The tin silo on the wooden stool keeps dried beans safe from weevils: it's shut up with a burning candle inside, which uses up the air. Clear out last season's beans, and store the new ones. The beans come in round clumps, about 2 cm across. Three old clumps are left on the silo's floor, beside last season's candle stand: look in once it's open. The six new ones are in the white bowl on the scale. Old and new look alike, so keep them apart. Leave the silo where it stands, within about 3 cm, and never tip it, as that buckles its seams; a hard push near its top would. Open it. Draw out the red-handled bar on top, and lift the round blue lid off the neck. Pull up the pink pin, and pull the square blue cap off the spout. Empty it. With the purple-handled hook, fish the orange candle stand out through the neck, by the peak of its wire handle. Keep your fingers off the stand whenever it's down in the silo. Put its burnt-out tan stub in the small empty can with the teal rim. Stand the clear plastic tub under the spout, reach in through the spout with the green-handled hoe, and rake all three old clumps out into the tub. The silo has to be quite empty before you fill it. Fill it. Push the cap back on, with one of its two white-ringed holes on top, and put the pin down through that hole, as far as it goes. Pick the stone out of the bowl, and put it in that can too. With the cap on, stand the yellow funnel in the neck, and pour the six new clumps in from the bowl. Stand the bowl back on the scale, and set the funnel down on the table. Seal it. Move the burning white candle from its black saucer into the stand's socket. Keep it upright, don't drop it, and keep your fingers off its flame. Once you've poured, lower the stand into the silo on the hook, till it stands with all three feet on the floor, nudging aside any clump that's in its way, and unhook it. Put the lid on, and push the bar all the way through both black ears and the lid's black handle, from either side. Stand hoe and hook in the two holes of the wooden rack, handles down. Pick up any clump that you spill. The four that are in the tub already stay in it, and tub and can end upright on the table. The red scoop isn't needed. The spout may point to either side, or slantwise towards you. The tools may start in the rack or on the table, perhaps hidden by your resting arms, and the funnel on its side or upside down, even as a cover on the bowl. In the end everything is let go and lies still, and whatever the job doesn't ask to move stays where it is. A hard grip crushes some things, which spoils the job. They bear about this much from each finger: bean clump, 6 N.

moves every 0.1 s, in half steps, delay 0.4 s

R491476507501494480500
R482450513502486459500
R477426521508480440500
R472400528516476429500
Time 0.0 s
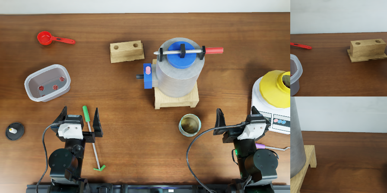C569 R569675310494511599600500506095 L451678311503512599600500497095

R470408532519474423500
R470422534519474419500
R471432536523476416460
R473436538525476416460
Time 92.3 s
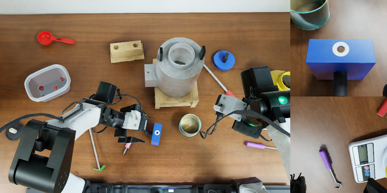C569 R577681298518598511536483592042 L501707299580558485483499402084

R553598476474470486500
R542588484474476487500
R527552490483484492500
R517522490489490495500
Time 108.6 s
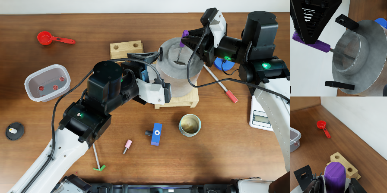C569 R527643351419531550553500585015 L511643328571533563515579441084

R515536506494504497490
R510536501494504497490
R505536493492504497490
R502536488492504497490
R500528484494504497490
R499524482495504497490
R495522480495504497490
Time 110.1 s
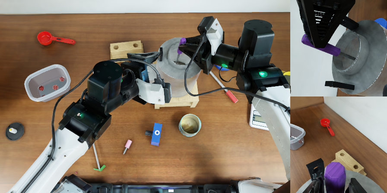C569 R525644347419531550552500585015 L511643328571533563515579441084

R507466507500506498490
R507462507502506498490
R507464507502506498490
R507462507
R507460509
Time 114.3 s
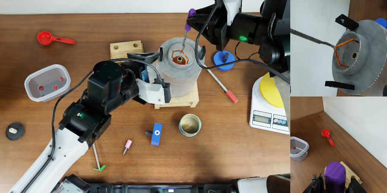C569 R527616347420534550553502585015 L511643328571533563515579441085

R501492504
R501492504
R499488504
R499484504
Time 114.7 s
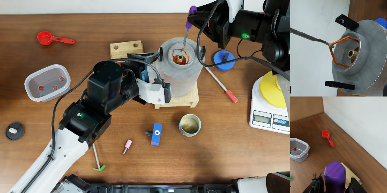C569 R527612347420533550553501585015 L511643328571533563515579441085

R499490504
R501490504
R500492502
R501488504
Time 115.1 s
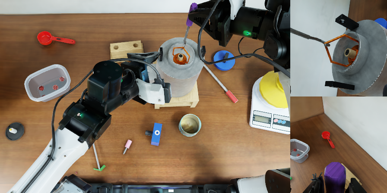C569 R527610347420534550553502585015 L511643328571533563515579441085

R500486502
R502486502503502504490
R504486501503502506490
R508486499503502506490
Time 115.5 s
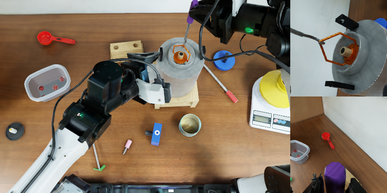C569 R527608347420534550553502585015 L511643328571533563515579441085

R507488493501500508490
R507484489501498510490
R504484483499498510490
R503486479499498510490
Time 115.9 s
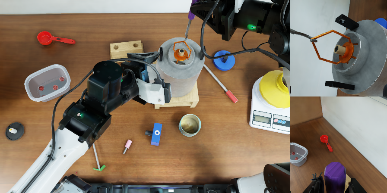C569 R528606348420532551554500584015 L511643328571533563515579441085

R503484477499498510490
R505480475501498510490
R505480477501498510490
R505482477499498510490
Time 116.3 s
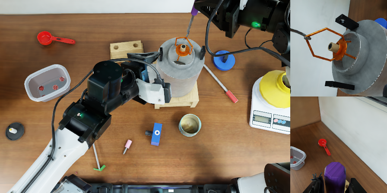C569 R529604349420528552554499584015 L511643328571533563515579441085

R505484477499498510490
R505484477499498510490
R505484477499498510490
R505484477499498510490
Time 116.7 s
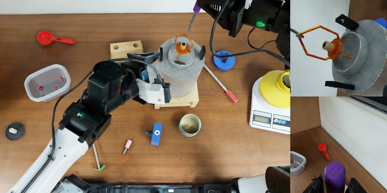C569 R531600348419524553554499584015 L511643328571533563515579441085

R505486477499498510490
R505486477499498510490
R505486477499498510490
R505486479499498510490
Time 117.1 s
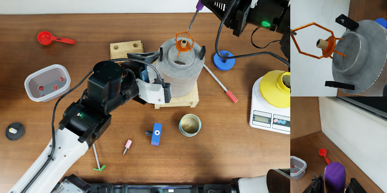C569 R532598347418520553554499584015 L511643328571533563515579441085

R505486479497498510490
R503492479497498508490
R499498482495498507490
R498502484495498505490
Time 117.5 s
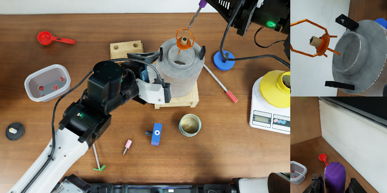C569 R533595346417515554554499584015 L511643328571533563515579441085

R498502486
R498502486
R498504488
R500502488
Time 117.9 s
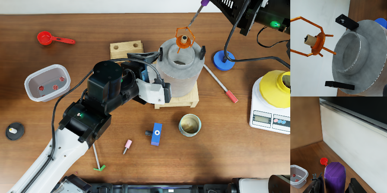C569 R534593345416513553554500584015 L511643328571533563515579441085

R500504488
R498504488
R498504488
R498504486
R498504488
R498502488
R498502486
R498502486
R498502486
R498502488
R498502486
R498502488
R499502490
R499502492
R499502492
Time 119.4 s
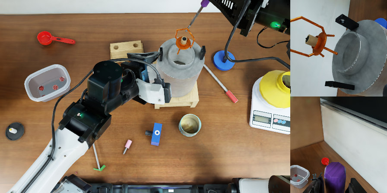C569 R534593345416513553554501584015 L511643328571533563515579441085

R499502492
R499502492
R499500492
R498500474 L481506495488486490500
R498500456500500500490 L462514489479470479500
R498498440500500498490 L441522482469456468500
R499496436 L428532480462446461500
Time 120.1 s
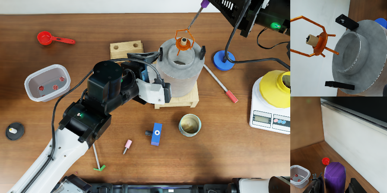C569 R534594345416513553554502584015 L511643328571533563515579441085

R499500437 L418538479460442457500
R498506444497502496490 L410546478455440456500
R499512448 L400554476453438454500
R501512449 L392556477455438454500
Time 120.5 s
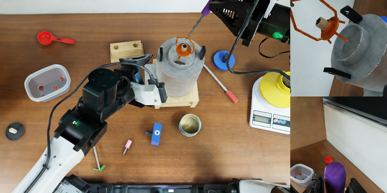C569 R534593336416513553554502584015 L504644325564531571534571438085

R519520445497504494490 L384556478457436454500
R536528440495506491490 L386556478457436454500
R559542445494512489490 L394554477457438454500
R570550454496514488490 L400552478459438453500
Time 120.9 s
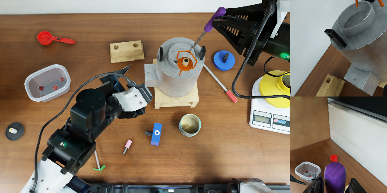C569 R534592326416514553554502584015 L492649320550535579563548439085

R574566467498516488490 L414548480464444457500
R572576480498516486490 L427544482468448460500
R563588489498516488490 L454534488478466473500
R556594494500516488490 L475526493485478482500
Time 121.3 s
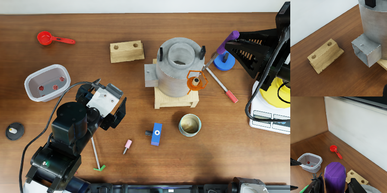C569 R544598316422521559562506579015 L474655315532543584587522456085

R548602495499514490490 L486520498491488491500
R542602498499514490490 L488518498493492495500
R536606501499514490490 L490518497494492497500
R533610501497514492490 L490518497494494499500
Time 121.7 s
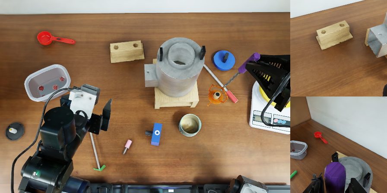C569 R556611313433528569572506569015 L467657313523548585596504472085

R530616500495514493490 L490518497494494499500
R528618500493514493490 L492516497496494499500
R524618501493514493490 L490516497496494499500
R520616501493514495490 L490516497496494499500
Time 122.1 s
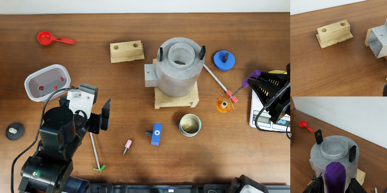C569 R563628312440530574579503562015 L466657313523548585596502473085

R514596502494510497490 L492516497496496499500
R510578501492508499490 L492518497496496499500
R508558501494506501490 L490518497496494499500
R506550501494504501490 L490518497496494499500
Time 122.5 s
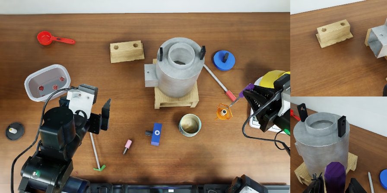C569 R566646312447533578583500556015 L466658313523548585596502473085

R504546501494504501490 L490518497496494501500
R504546501494502503490 L490518497496494499500
R502548500 L490518497496494499500
R502548500 L492518497496496499500
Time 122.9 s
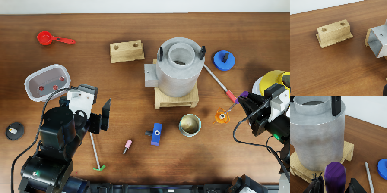C569 R567655312449534579584499554015 L466658313523548585596502473085

R500546500 L492518497496496499500
R500544498 L490518497496494499500
R500544498 L490518497496494501500
R500546498 L490518497496494501500
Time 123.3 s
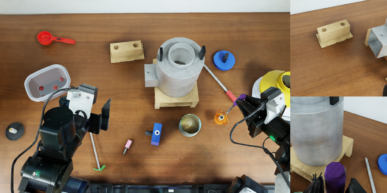C569 R568661312450535579584500554015 L466657313523548585596502473085

R500536498 L490518497496494499500
R500526498494502503490 L492518497496496499500
R500516498 L492518497496496499500
R500514498 L490518497496494499500
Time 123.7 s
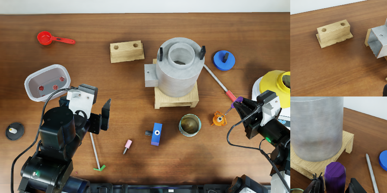C569 R568667313450535579584499554015 L466657313523548585596502473085

R500516498 L490518497496494501500
R500518500494502503490 L490518497496494501500
R500518500494502503490 L490518497496494499500
R500518500494502503490 L492518497496496499500
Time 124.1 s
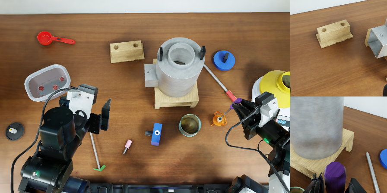C569 R568668312450534579584499554015 L466657313523548585596502473085

R500518498494502503490 L492518497494496499500
R500518498494500503490 L490518497494494499500
R500516498 L490518497496494501500
R500516500 L490518499496494501500
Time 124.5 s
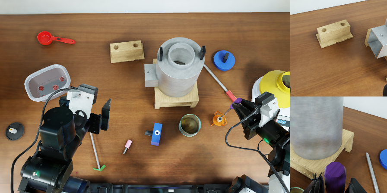C569 R568668312450534580585499553015 L466657313523548585596502473085

R500516498 L490518497496494499500
R500514498 L492518497496496499500
R500514498 L492518497496496499500
R500516498 L490518497496494499500
R500514498 L490518497496494501500
R500514498 L490518497496494501500
R500514498 L490518497494494499500
R498514498 L492518497496496499500
R500514498 L492518499496496499500
R500514498 L490518497496494499500
R498514498 L490518497496494501500
R498512498 L490518497496494501500
R498512498 L490518499496494499500
R498514498 L492518497496496499500
R498512498 L492518497494496499500
R498512498 L492518497496496499500
R498512498 L490518499496494501500
R498514498 L490518499496494501500
R498512498 L490518497496494501500
R498510498 L492518497494496499500
R498508498 L492518497494496499500
R498508498 L492518499496496499500
R498510498 L490518499496494501500
R498510498 L490518497496494501500
R498510498 L490518497496494501500
R498508498 L492518497496496499500
R498510500 L492518497496496499500
R500508500 L492518497496496499500
R500506500 L490518499496494501500
R498506500 L490518499496494501500
R498506500 L492516499496496501500
R500506500 L492516499496496499500
R509506505 L494516499496496499500
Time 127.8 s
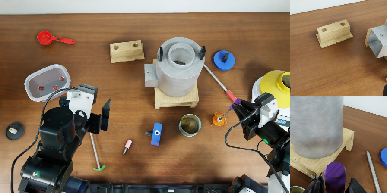C569 R568669312450535580585500553015 L466658313522548585596502474085

R518504512 L494516499496496501500
R525502517 L494516499496496501500
R527490520 L494516499
R521456517507496495490 L495516497
R514426516511496494490 L495516497
R510410511509498495490 L496516499
R507406509508500497490 L496516499
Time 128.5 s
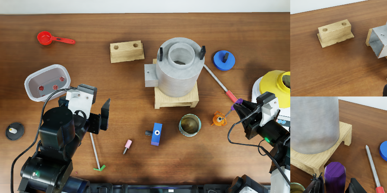C569 R571673313451538578586505551015 L466658313522548585597502474085

R512436498488512502490 L496516499
R516466488469524506490 L496516499
R526494480455538510490 L496516499
R533506477449546509490 L496514499
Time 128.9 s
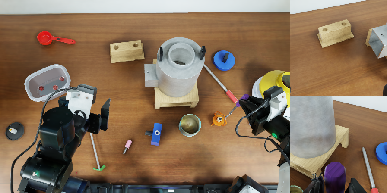C569 R573664315451538578586505551015 L466658313522548585597502474085

R539512472447550511490 L496510499
R542516472447552511490 L498504498
R546520469447554511490
R550526465445556514490
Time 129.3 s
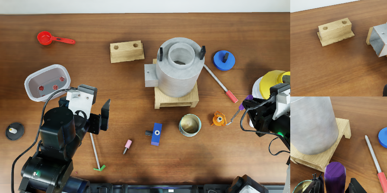C569 R574664310457553574590523536015 L466659313521549584597502475085

R553532462447558513490
R557540462447560513490
R557546460447560513490
R557550458450560515490
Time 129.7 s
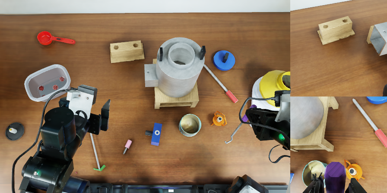C569 R578669303469571563593538504015 L465659313521550584597501475085

R553560458448560515490
R548570457446560516490
R538582452444560516490
R534592451440562517490
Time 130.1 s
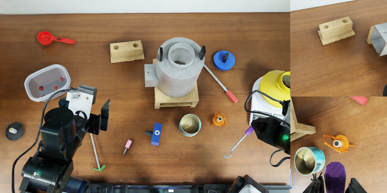C569 R585678296477584548584543466015 L465659313521549584597501475085

R532594455440562517490
R533594459439562515490
R527594460439562515490
R523594460439560513490
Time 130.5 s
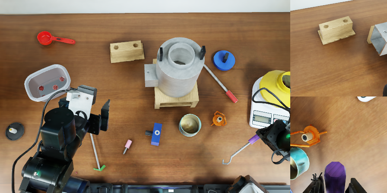C569 R590690290479593529565536433015 L465660313521549584597501475085

R518584467447552511490
R514574470455544508490
R511560476468530502490
R507552481480518499490
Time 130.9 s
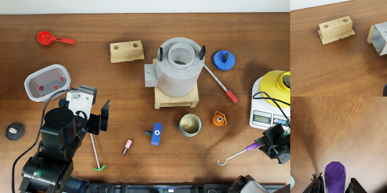C569 R594705286474596507539518410015 L465660313521550584597501475085

R504548485486510498490
R502548486490506499490
R500534486490504499490
R498520484490502499490
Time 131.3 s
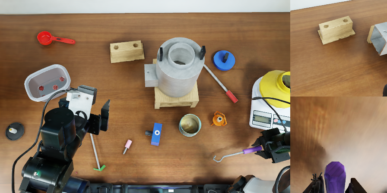C569 R595715284470595497522504403015 L465660313521550584597501475085

R502510488492500499490
R503508490494500499490
R503508490494500499490
R503508490494500499490
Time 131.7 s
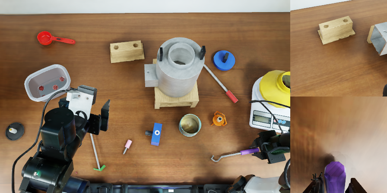C569 R595720283470595496520502402015 L465660313521550584597501475085

R503508490494500499490
R503508490494500499490
R503508490494500499490
R503508490494500499490
R503506492
R501504494
hold
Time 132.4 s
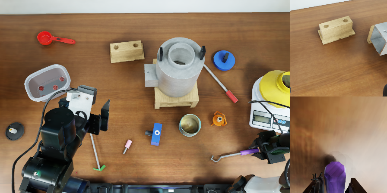C569 R595721283470595495520501402015 L465660313521550584597501475085

hold
hold
hold
R500500500500500500528
